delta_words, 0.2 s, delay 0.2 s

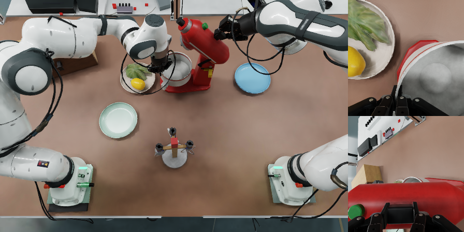R 185 677 615, -63 71 30, 73 68 -6, 41. L -75 933 595, 0 100 0, 93 0 36, 5. Camera 1058, -1 93 36, 100 1 0

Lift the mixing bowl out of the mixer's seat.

R close 40 L left 5 up 5 away 14 cw 11 close 4
